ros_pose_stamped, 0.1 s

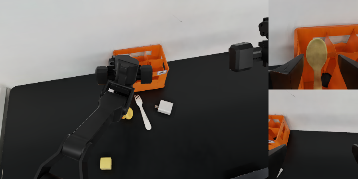R 353 -305 328, 76 -2 -65, -2 -100 0, 85. L 514 -1 142, 86 -22 -46, -24 -97 2, 45. Camera 81 79 740, 48 -13 -87, -26 -97 0
right_pose: {position: {x: 0.3530, y: -0.3050, z: 0.3284}, orientation: {x: 0.908, y: -0.007, z: 0.420, w: 0.006}}
right_gripper: {position: 0.0849}
left_pose: {position: {x: 0.5140, y: -0.0013, z: 0.1423}, orientation: {x: 0.848, y: -0.098, z: 0.516, w: 0.070}}
left_gripper: {position: 0.0446}

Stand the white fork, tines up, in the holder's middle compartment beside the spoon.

right_pose: {position: {x: 0.3530, y: -0.3048, z: 0.3281}, orientation: {x: 0.908, y: -0.006, z: 0.420, w: 0.005}}
left_pose: {position: {x: 0.5104, y: 0.0000, z: 0.1455}, orientation: {x: 0.848, y: -0.099, z: 0.516, w: 0.068}}
left_gripper: {position: 0.0451}
